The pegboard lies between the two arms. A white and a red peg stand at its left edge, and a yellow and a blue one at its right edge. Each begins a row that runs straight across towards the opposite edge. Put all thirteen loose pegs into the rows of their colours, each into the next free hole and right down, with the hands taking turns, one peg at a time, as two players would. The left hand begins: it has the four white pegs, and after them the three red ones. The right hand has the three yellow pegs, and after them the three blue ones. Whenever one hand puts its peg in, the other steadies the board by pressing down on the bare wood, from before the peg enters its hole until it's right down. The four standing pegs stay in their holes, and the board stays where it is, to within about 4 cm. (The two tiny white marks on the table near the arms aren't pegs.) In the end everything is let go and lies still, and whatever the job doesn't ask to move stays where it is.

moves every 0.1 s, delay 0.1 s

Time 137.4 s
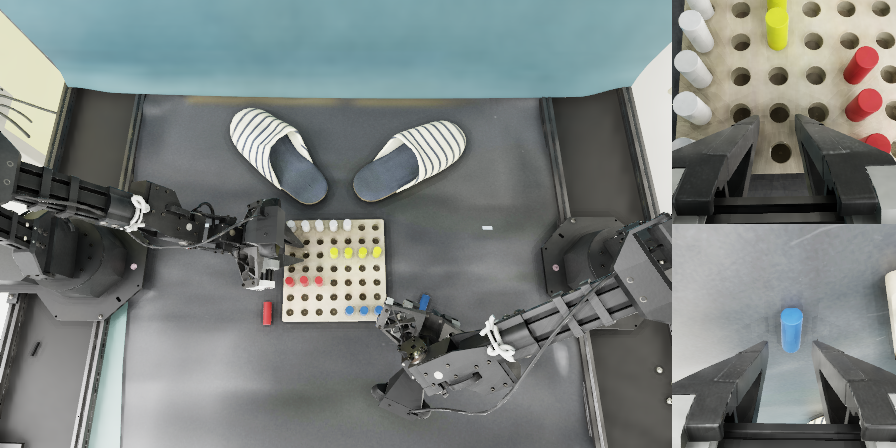C573 R538692267517588544407499538028 L482691292570571500500500400022

R500514502502500497500 L490510499499499504500
R500506502 L490510499499499504500
R500502502 L491509499500500504500
R500502502 L491509500500500504500
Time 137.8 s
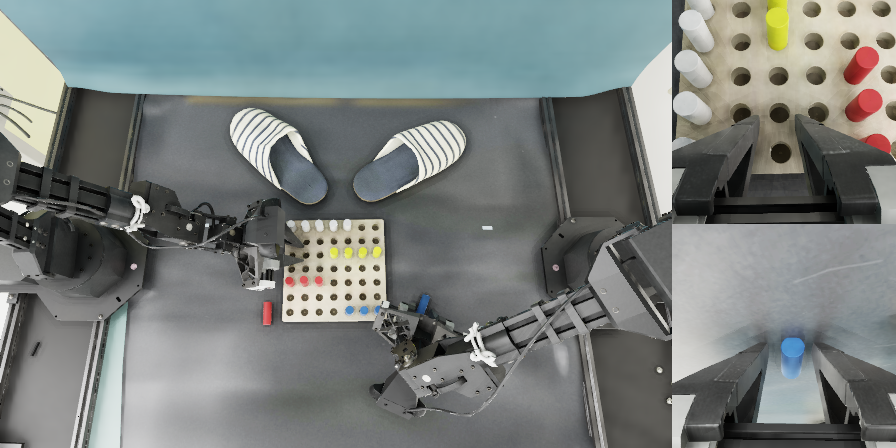C573 R538696267520587546407501537028 L482691292570571500501500400022

R500501502 L492509499500500504500
L491509499500500504500
R500502502 L490510499499500504500
R500502502 L491509499499500504500
R500501501500501499472 L491509499500499504500
R500501501500501499472 L491509499500499504500
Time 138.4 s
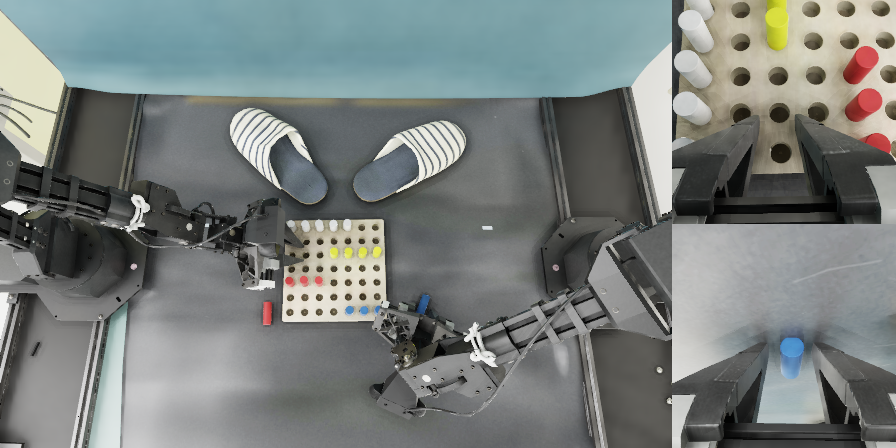C573 R537696267519587546407501537021 L482691292570571500500500400022

R502501501500501499485 L491509499500499504500
R503501501500501499489 L491510498499500504500
R503502501500500499489 L491509499500500504500
R503502501500500499489 L491509499499500504500
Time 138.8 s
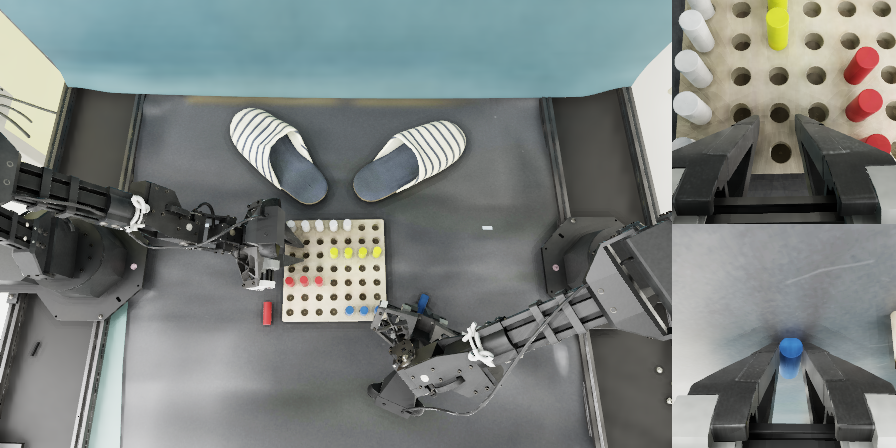C573 R537696268519587546407501537012 L482691292570571500501500400022

R500490498494502505490 L491509499500500504500
R498478494488504510490 L491509499500500504500
R493466488479508518490 L491510498500500504500
R486458485473510524490 L490510499500500504500
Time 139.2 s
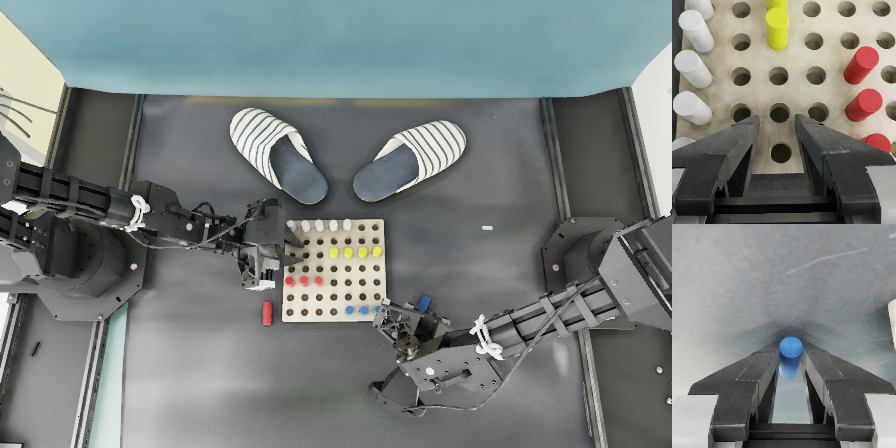C573 R536692265513593534409498542012 L482691292570571500500500400022

R482456483470512528490 L490510498499500504500
R479455482470513529490 L491509499500500504500
R474464480470516528490 L492509499500500504500
R470473479469518527490 L491509499500499504500
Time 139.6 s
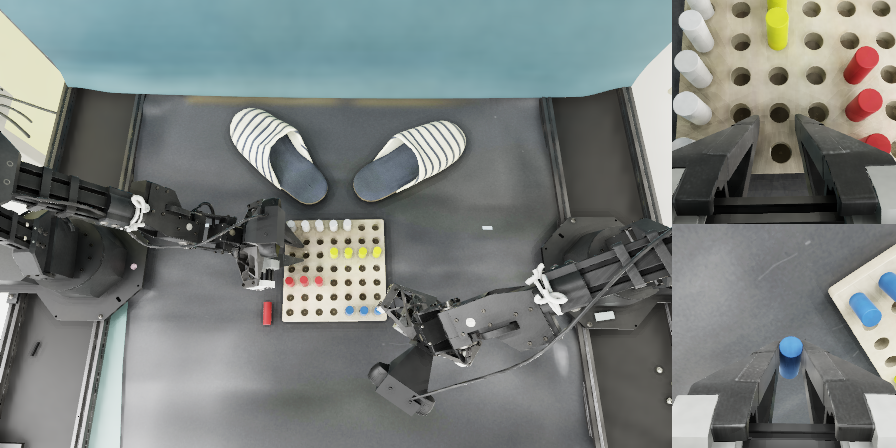C573 R530681260489599503418489556012 L482691292570571500500500400022

R465484483470521525490 L490510499500500504500
R460489488472523524490 L490510499499500504500
R456491496475527524490 L491509499499500504500
R454491502478530524490 L491509499500500504500
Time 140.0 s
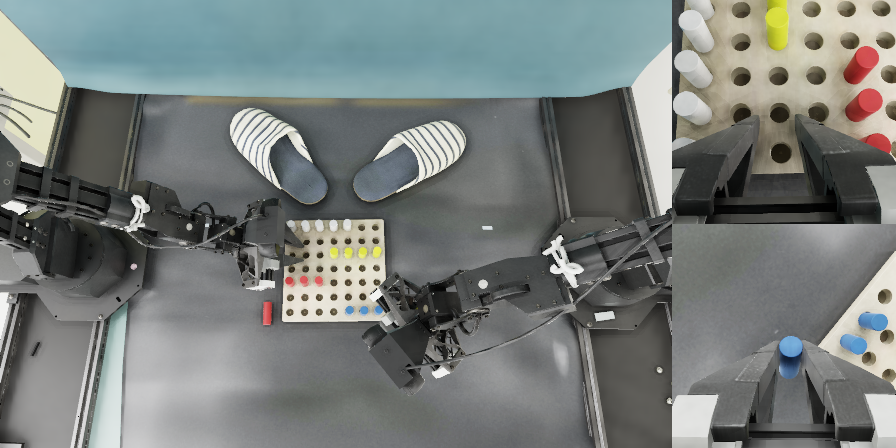C573 R517676254458588476439492579012 L482691292570571500500500400022

R456496513482533523490 L492509499500499504500
R458497521485535522490 L491509499500499504500
R466504527490532517490 L491509499499499504500
R474511529494529512490 L491509498499500504500
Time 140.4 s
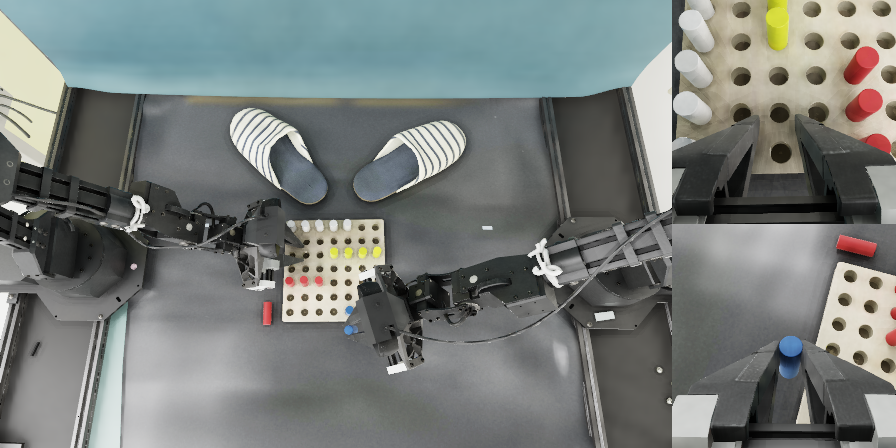C573 R500675259425565485480499598012 L482691292570571500501500400022

R485518521498519504490 L490510499500500504500
R492522511500510499490 L491509499500500504500
R495513503500503499490 L491509499500500504500
R495502500 L491509499500500504500
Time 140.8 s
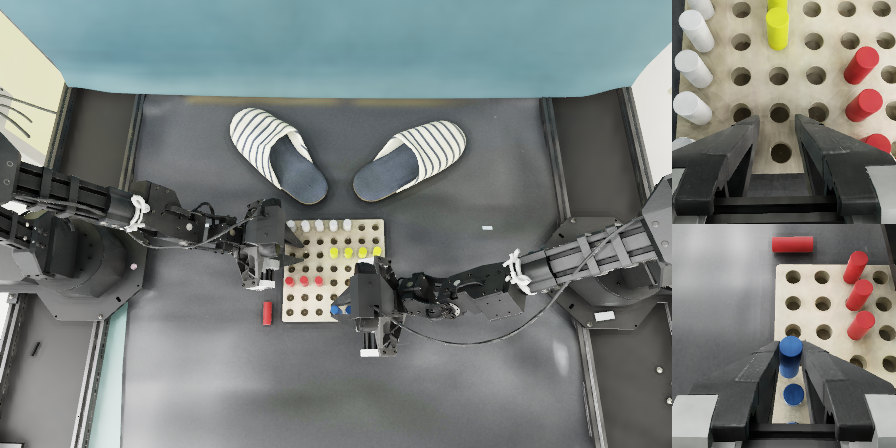C573 R497683265424564497497501600012 L482691292570571500501500400022

R495496498 L491509499499500504500
R495493499 L491509499500500504500
R495493499 L491510499500500504500
R495493499 L491510499500500504500
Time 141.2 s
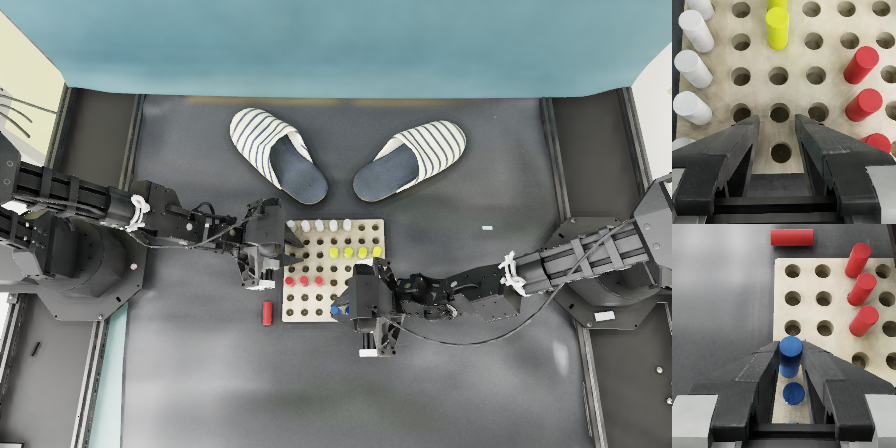C573 R497684265424565497497501600012 L482691292570571500500500400022

R497495499 L490510499500499504500
R498496499 L490510499499499504500
R499496499 L491509499499500504500
R500498499 L491509499500500504500
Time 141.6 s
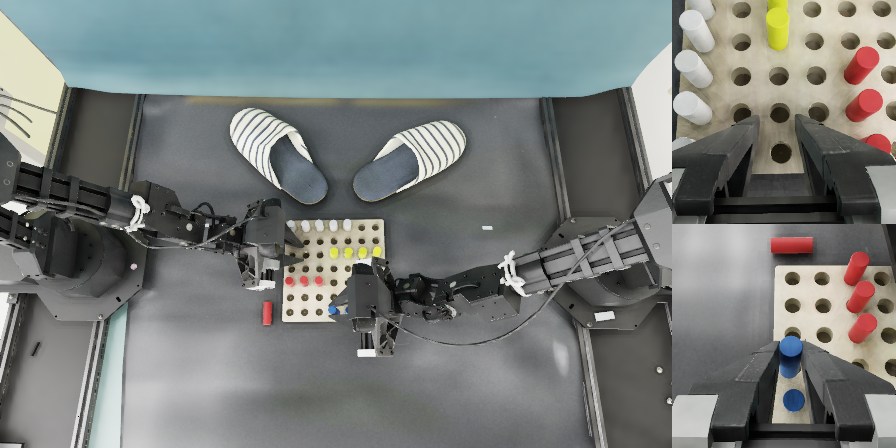C573 R496683265423564497497501600012 L482691292570571500501500400022

R499498499 L491509499500500504500
R500498499 L491509499500500504500
L491509499500500504500
R500498500 L491509499500499504500
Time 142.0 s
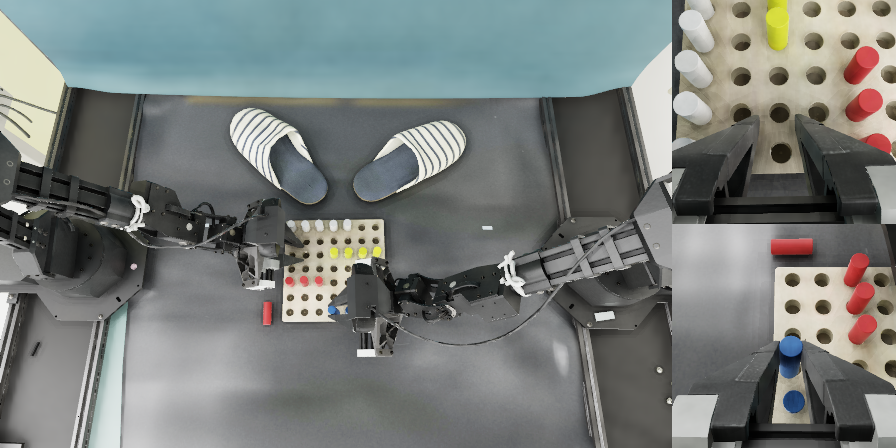C573 R496683265423564497497501600012 L482691292570571500500500400022

L491509499499499504500
L490510499499500504500
R500498500 L491509499500500504500
L491509499500500504500
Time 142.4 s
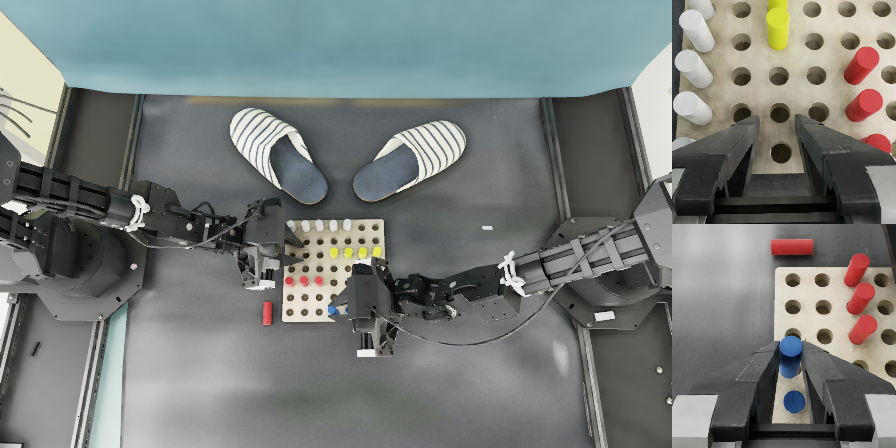C573 R496683265423563497497501600012 L482691292570571500501499400022

L491509498500500504500
R499501501500500499490 L491509499500500504500
R498503503 L491509499499500504500
R498505503501501499490 L491509499499500504500
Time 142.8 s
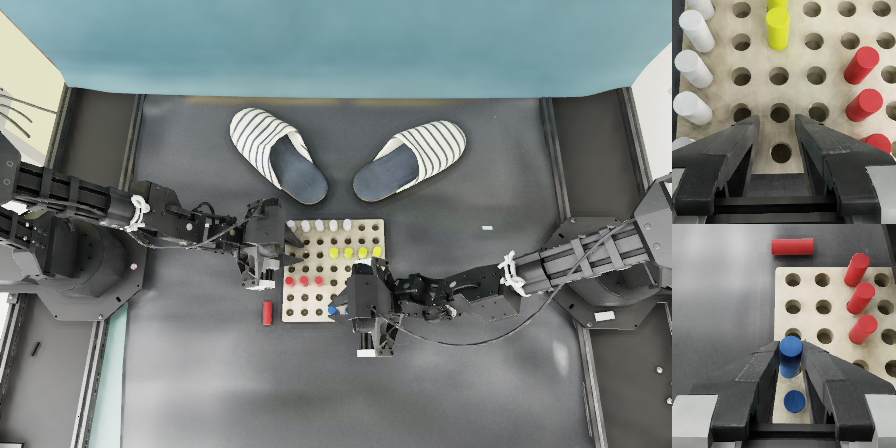C573 R496683265423564497497501600012 L482691292570571500500500400022

R498507503 L491510499500499504500
R499509503 L491509499500499504500
R499511502501500498490 L491510499500499504500
R500513501501500497490 L490510499500500504500
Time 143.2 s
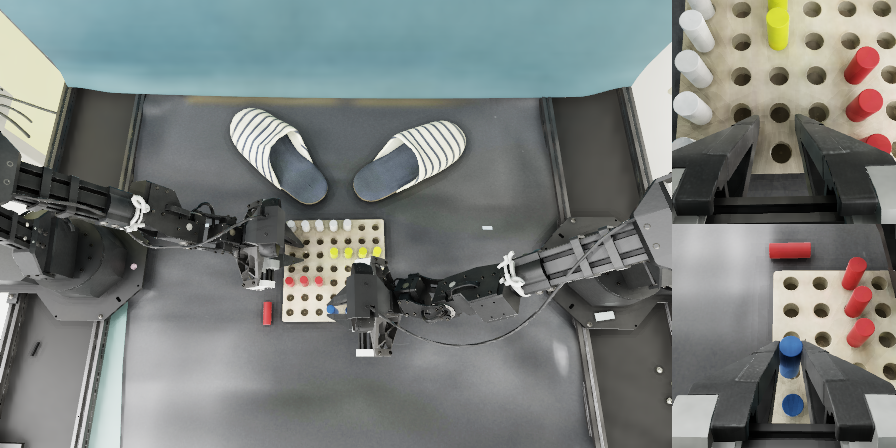C573 R495683265422563498498500600012 L482691292570571500501500400022

R500514501501500496490 L490510499499500504500
R500514502501500497490 L491509499499500504500
R500514500500500497490 L491509499500500504500
R501515502501500497490 L491509499500500504500
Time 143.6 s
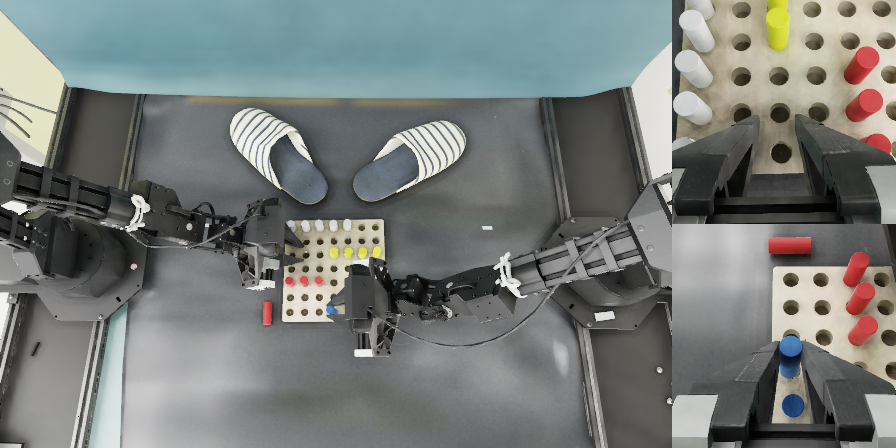C573 R495684265423564498498500600012 L482691292570571500500499400022

R501515502501500497490 L491509498500500504500
R501514502501500497490 L491509499500499504500
R501514501501500497490 L491509499500500504500
R502514501501500497490 L491509499499500504500
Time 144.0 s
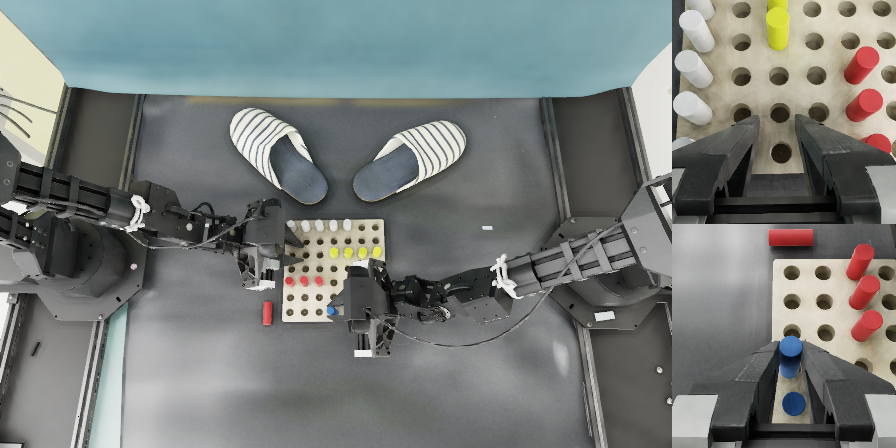C573 R495686265424565498497500600012 L482691292570571500501500400022

R503515501501500496490 L490510499499500504500
R503515502501500496490 L490510499500499504500
R503515501501500496490 L491509499500499504500
R504514501501500496490 L491509499499500504500
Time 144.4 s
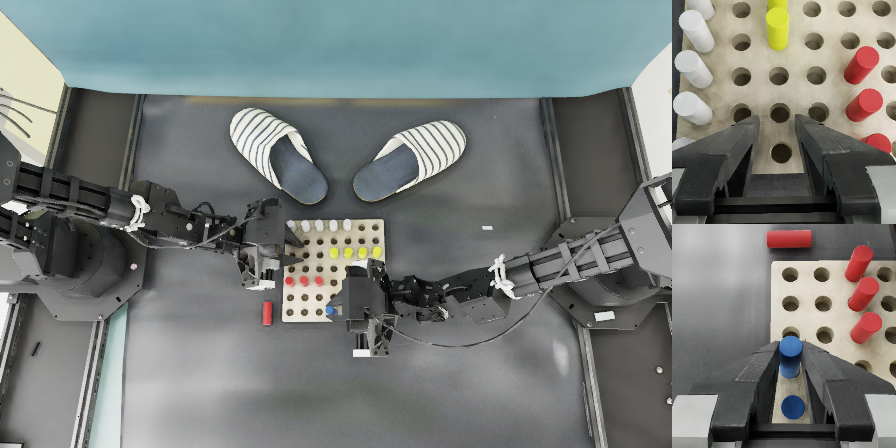C573 R495686265424565499498500600012 L482691292570571500500500400022

R504514500501499497490 L491509498499500504500
R503512500 L491509499500500504500
R504512501501499497490 L491509499500500504500
R503509501 L491510499500500504500
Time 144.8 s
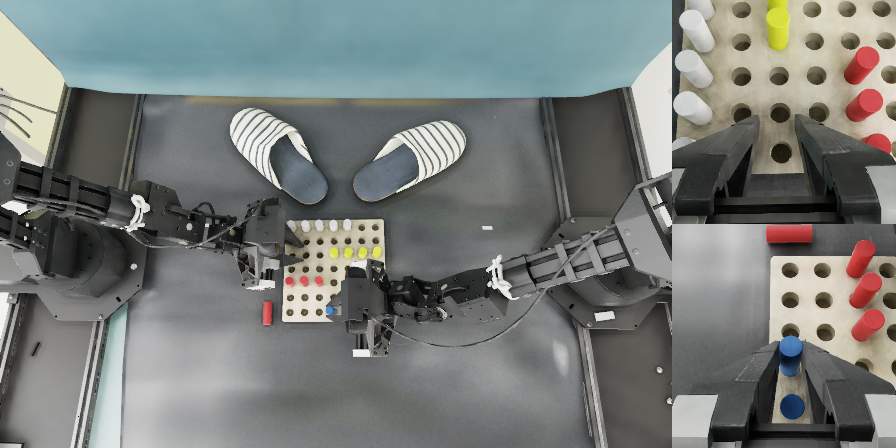C573 R495688265425566499498499600012 L482691292570571500500499400022

R503506501 L491509499500500504500
R502504501 L490510499500499504500
R502504500 L491509499500500504500
R502504500 L491509499500500504500
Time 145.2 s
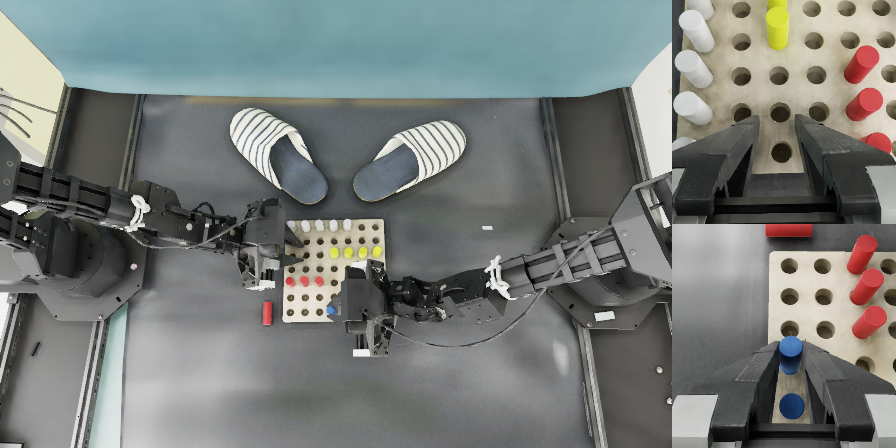C573 R495689266425566499497499600012 L482691292570571500500500400022

R502504500 L491509499499500504500
R500501500500500500514 L491509499499499504500
R500500500500500500511 L491509499500499504500
R500487500499500503508 L491510499500500504500
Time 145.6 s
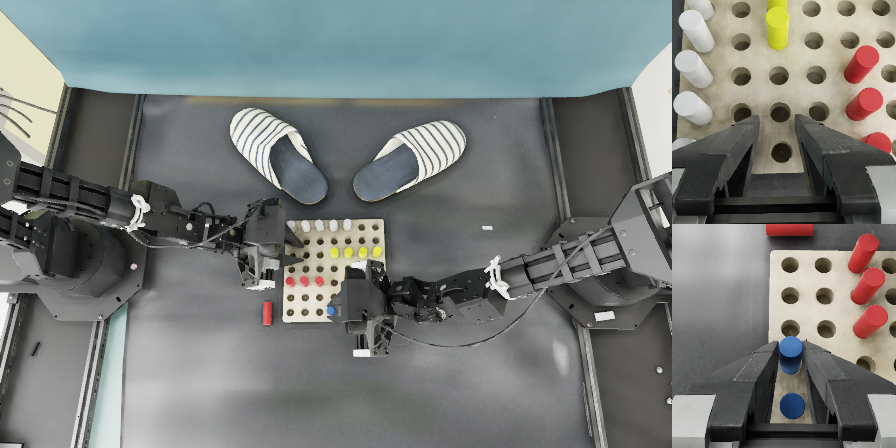C573 R496690265426567499497499600021 L482691292570571500501500400022

R499472501499500506500 L491510498500500504500
R506467507499500507500 L494487498502502499500
R513465515499501508500 L498465496503504493500
R520474521500501506500 L495463486512514499500
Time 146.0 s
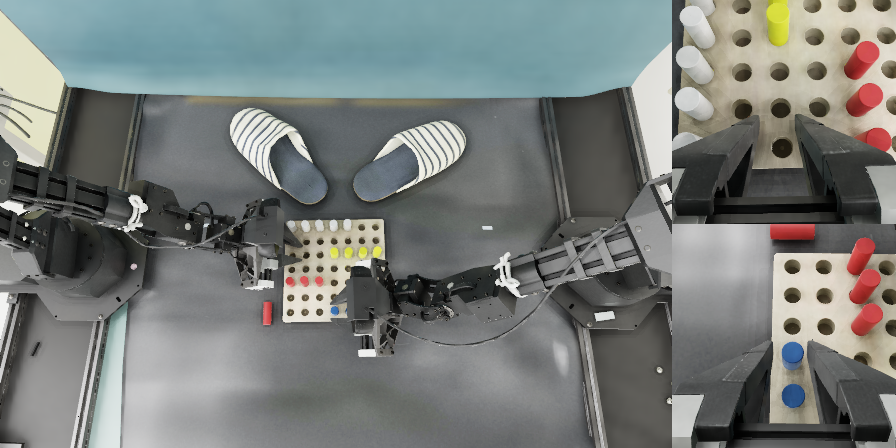C573 R498685266424565497496500600021 L481689292570571500500501400022

R524482528501501504500 L490472477520522507500
R527487529501501503500 L487486471524527515500
R527489529500501503500 L489491471524528518500
R521500522500501501500 L490493473524528518500
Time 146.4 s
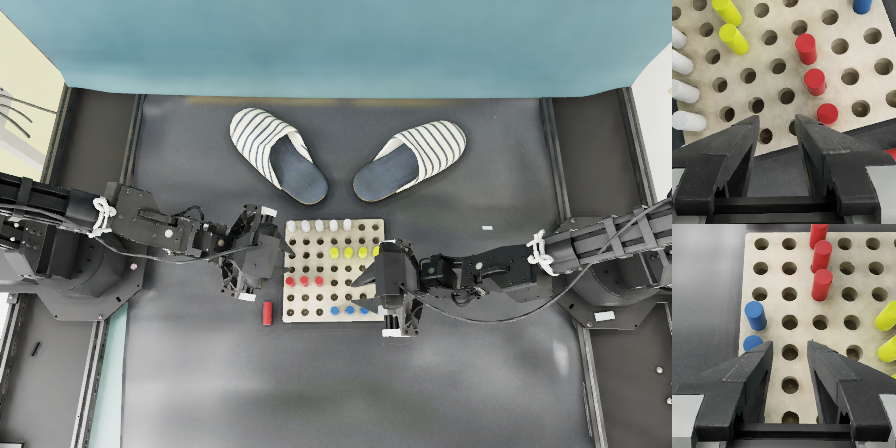C573 R509682275423564497498502600021 L477683284558581500467524409022

R515512516501499498500 L490494473523528519500
R508519509502499496500 L490495474524528519507
R503524505502500495500 L490496475524528520507
R500519503501500496500 L490497475524527521500
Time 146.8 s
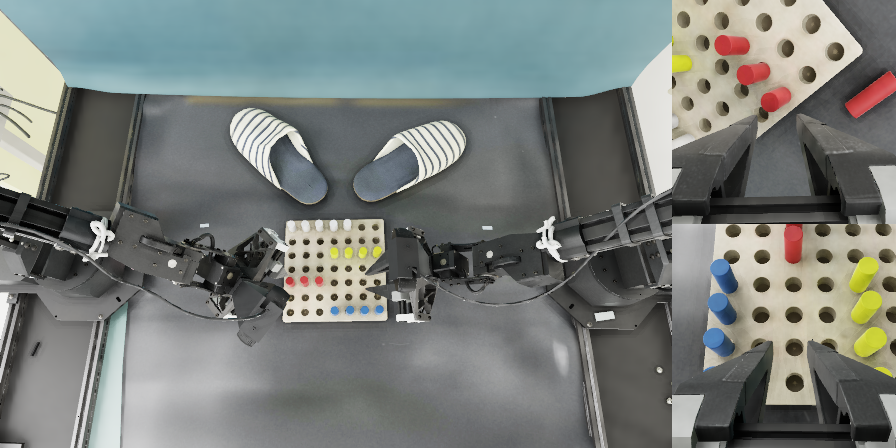C573 R513687279426568498497501600021 L473682277541591507435534432026

R498512502500500498500 L490498476524526521500
R499505503500501499500 L490498476525526521500
R502505503500501498500 L490497477525526522500
R502504503 L491499479523522520500
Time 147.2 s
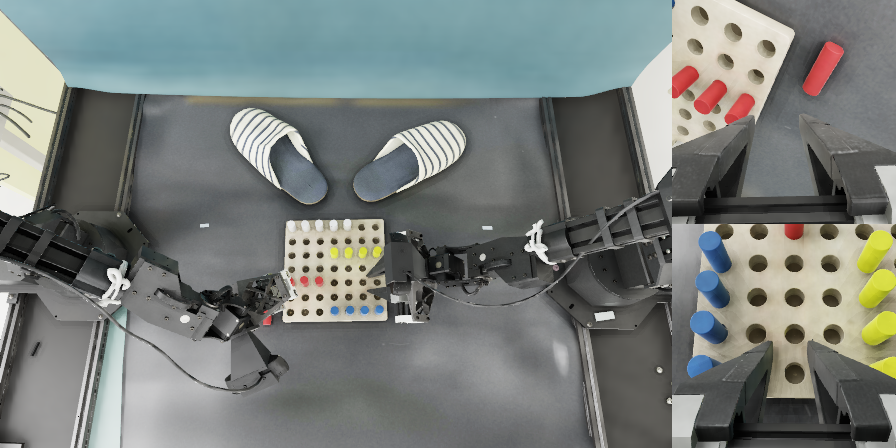C573 R513692279429570498497500600021 L469682269520595525409528468028

R502504502 L492501481520519519500
R501503503 L494509488515512515500
R502504503 L496515493510507511500
R502504503 L499510497505503506500
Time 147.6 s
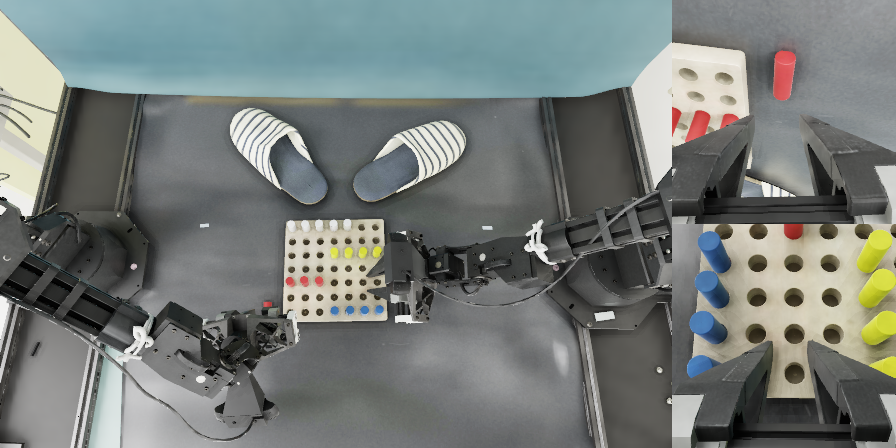C573 R513692279429570498497501600022 L466685264506590543401511492028

R502504503 L500503498502501502500
R502504503 L500498497
R502504503 L500497497
R502503503 L500497497
